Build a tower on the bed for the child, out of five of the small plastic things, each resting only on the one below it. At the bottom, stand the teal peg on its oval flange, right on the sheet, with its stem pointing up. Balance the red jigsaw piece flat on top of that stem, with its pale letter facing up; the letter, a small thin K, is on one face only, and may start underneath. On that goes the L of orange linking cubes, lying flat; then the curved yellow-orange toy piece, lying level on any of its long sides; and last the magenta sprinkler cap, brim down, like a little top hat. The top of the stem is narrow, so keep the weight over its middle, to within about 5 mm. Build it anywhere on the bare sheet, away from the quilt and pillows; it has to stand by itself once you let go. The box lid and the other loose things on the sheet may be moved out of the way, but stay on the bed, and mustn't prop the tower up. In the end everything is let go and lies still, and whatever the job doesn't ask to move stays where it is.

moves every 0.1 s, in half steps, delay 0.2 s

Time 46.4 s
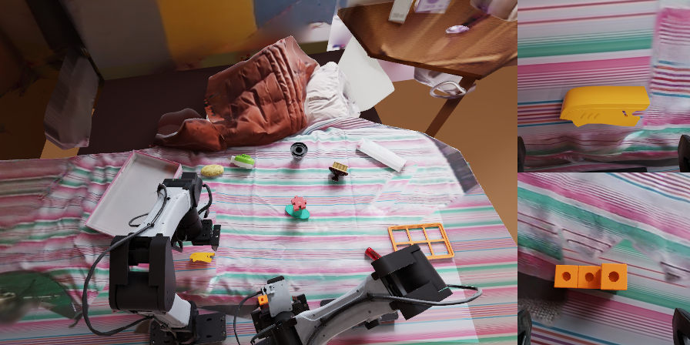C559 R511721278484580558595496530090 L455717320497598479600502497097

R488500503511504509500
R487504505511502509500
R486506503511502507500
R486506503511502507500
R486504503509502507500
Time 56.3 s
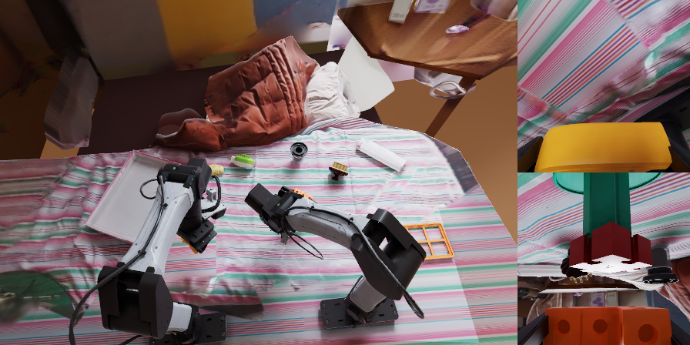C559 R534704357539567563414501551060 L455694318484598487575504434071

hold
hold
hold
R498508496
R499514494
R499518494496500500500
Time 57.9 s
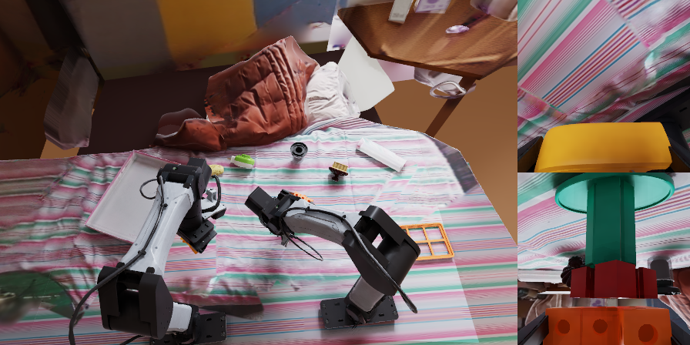C559 R534708357539567562414503551060 L455694318484598487575504434071

R496502498
R496502498
R496502498
R496500498
hold
R498500500502498500514
hold
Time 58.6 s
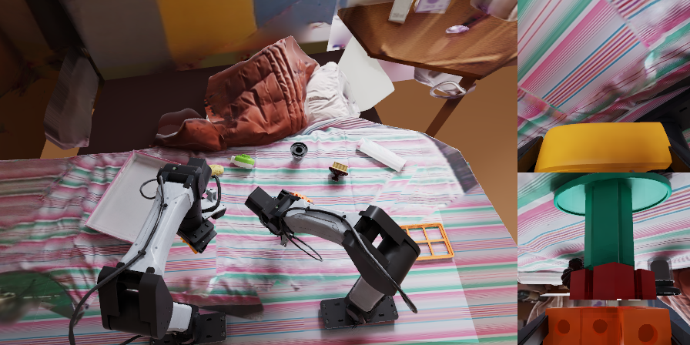C559 R534708357539568562415501552060 L455694318484598487575504434071

R498500498500498500494
R500498500500498500487
R500498500500498500528
R500498500500498500533
R492474499505500507515
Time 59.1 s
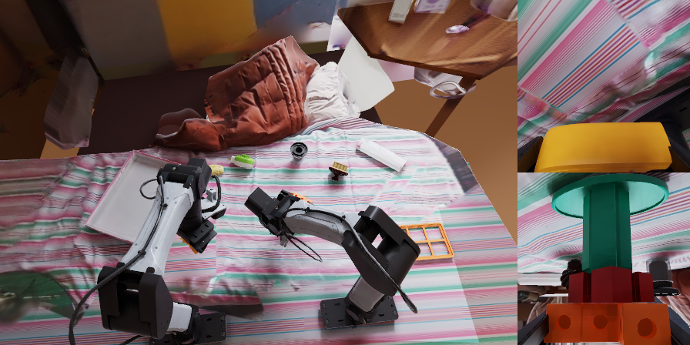C559 R534709357538568562414501552078 L455694318484598487575504434071

R484450500511500513500
R480430494514502517500
R481420490516508520500
R509432489514520517500 L511502509498510500500
R537446489513532515500 L524502518498518502500
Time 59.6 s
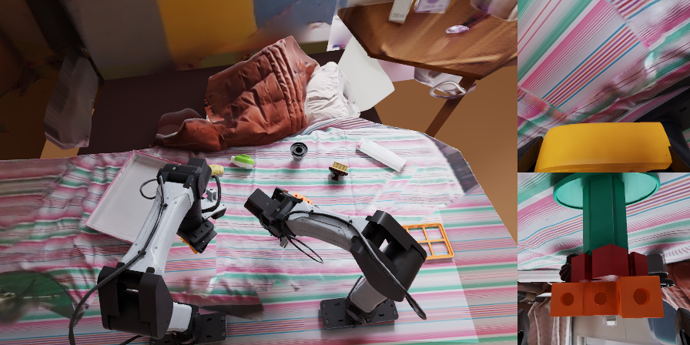C559 R532703354536568564414497550093 L455694318484598487575504434071

R565456494513542513500 L538504524498530502500
R574458501517546516500 L542508526494538503500
R561460510519540516500 L530510521494532503500
R564462508519540514500 L530508521496534504500
R574464505517542512500 L534506521498538504500
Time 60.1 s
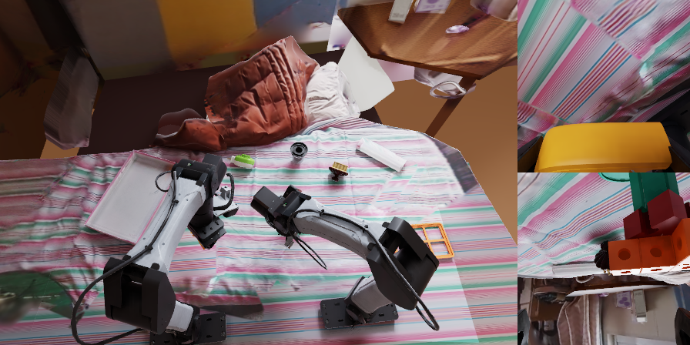C559 R544698350545568557426493567093 L463693322483598491563504422071

R566468506517536510500 L532506519498534504500
R570468507517538512500 L532506521498536504500
R580472501513540509500 L536506523497540506500
R572476499511536507500 L532506523497536506500
R572480499511536507500 L534508523497538506500
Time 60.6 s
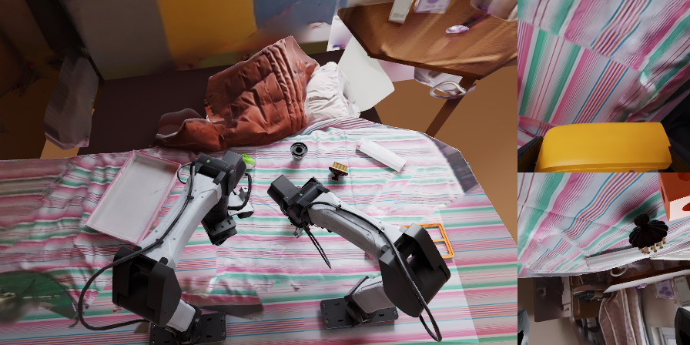C559 R558694349555568549445486582093 L472691325481598497543505410071

R581482498511538507500 L536508527497540506500
R573484495509534507500 L532508525497536506500
R573486493509534507500 L534510525495538506500
R579488491507538507500 L538510528495540506500
R571490493505534507500 L534512525495536506500
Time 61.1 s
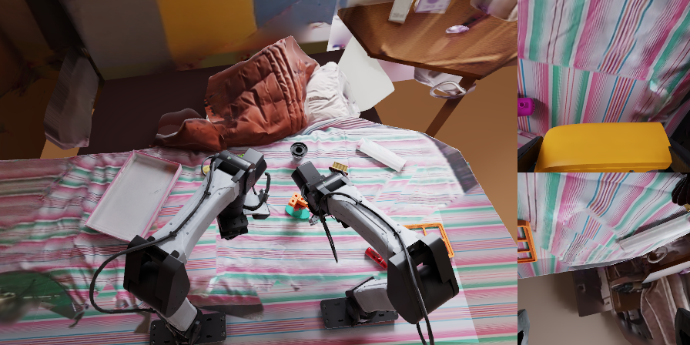C559 R573692348562568539465479591093 L480691329480598502522506403071

R571490495507534509500 L534512525497538508500
R575486495509536509500 L538510528497542508500
R566484498509532509500 L534512525497538506500
R566480502511532509500 L536514525497538506500
R571478509513534509500 L540514528497542508500
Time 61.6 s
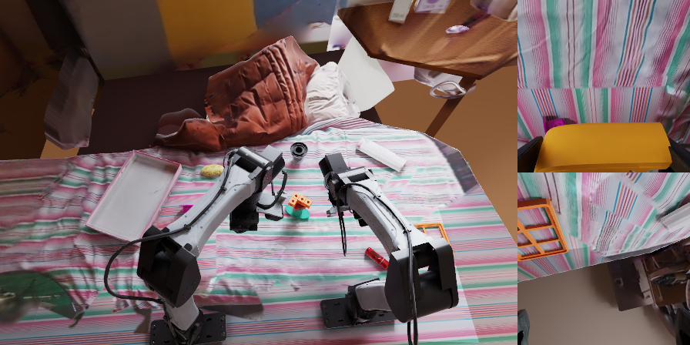C559 R589692345568569523489479597093 L489690333481598507497507400071

R563478510511528507500 L536514527497538508500
R565482510509530507500 L538516528497540508500
R573484509509532509500 L541514530497542506500
R563486510509528507500 L536514527497536506500
R553486509507524507500 L541516530497542508500
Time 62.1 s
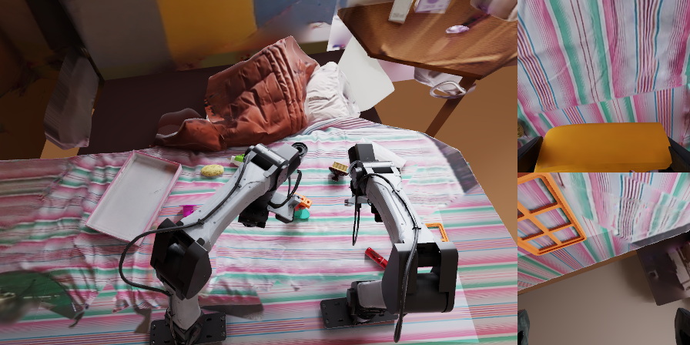C559 R603691343569572510513474596093 L497689337482598512474507404071

R549486511507522507500 L549518533497548508500
R537486510508516505500 L557520535497554508500
R521488508506510503500 L559522536497556508500
R509490509504504502500 L559520538499558508500
R509488509504504500500 L561522538499558508500
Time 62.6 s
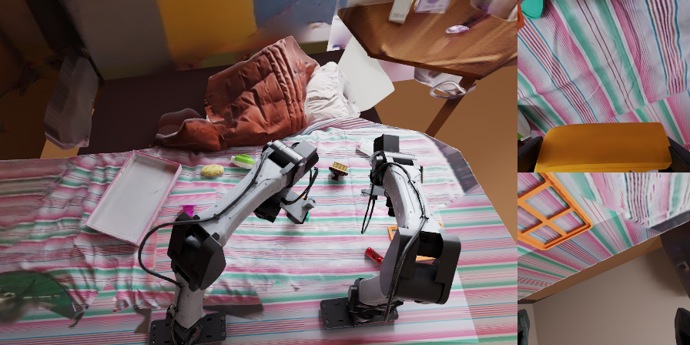C559 R611690342568573503525472593093 L508689342486597518448508415071

R509488509 L561524538499558510500
R509488509504504500500 L561528538499560510500
R506492505 L559532538499560510500
R504496500 L555534535499556510500
L538532526497542510500
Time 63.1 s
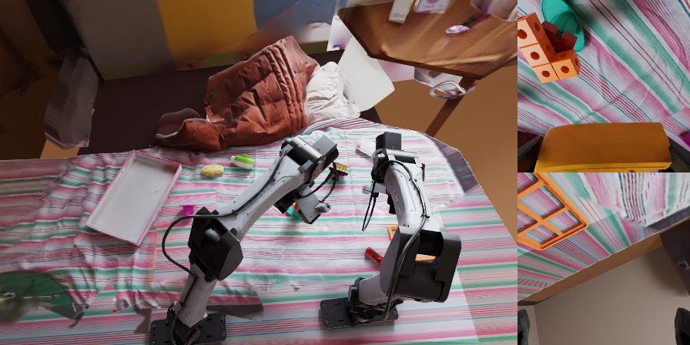C559 R612689344568573504526471592093 L521689348493597524421509439071

L532536523497538510500
L530538521497536508500
L530540521497534508500
L527540515497528510500
L519542512495522508500
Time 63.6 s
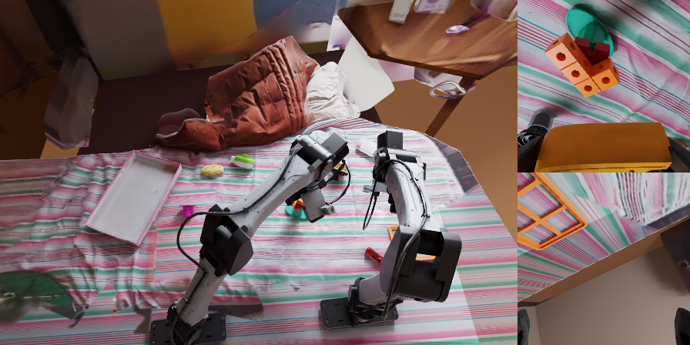C559 R612689344568573504527470592093 L528691352498597526409509459071

L513544509497516506500
L507546507495514506500
L500552500493512509500
L496552498493510509500
L496546498493508509500
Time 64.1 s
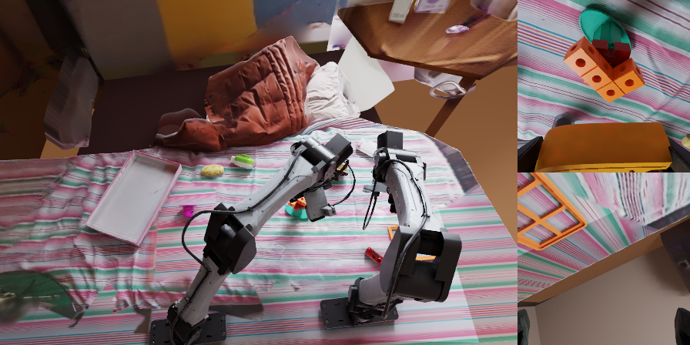C559 R612689344568573504527470592093 L531694354500596528405509469071

L494538495493506507500
L494532495493504507500
L494532495493504507500
L494530495493504507500
L494530495493502505500
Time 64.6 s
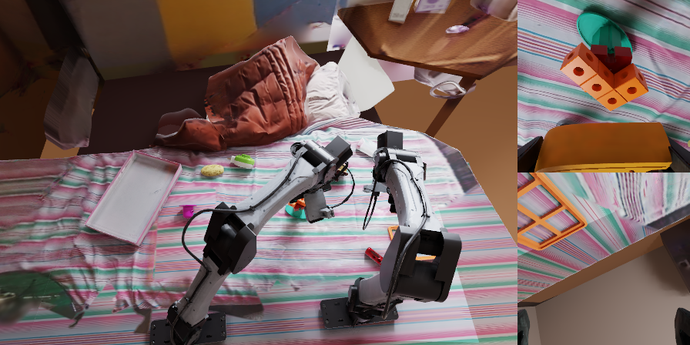C559 R612689344568573504527470592093 L532696354500596527405508471071

L494528495493502505500
L496522498
L500516500
L500514502
L500510502
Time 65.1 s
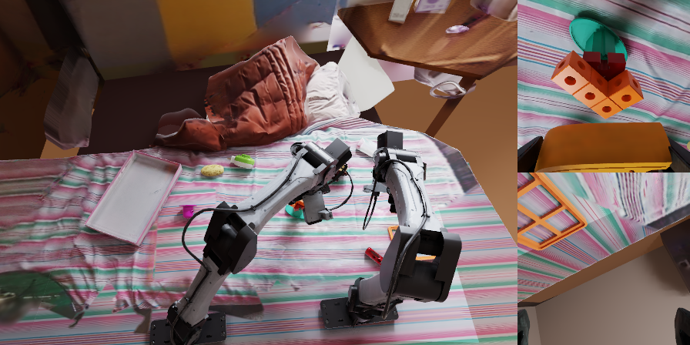C559 R612689344568573504527470592093 L531698354498597526404506472071

L498504502
hold
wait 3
L500506498
L500512498
L498514496
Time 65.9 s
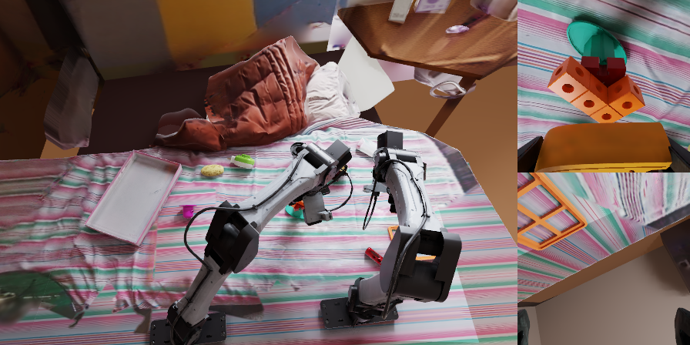C559 R612689344568573504527470592093 L531700354498597525404505472071

L498510496
L498504498
L500500500
L504494502
L502492502
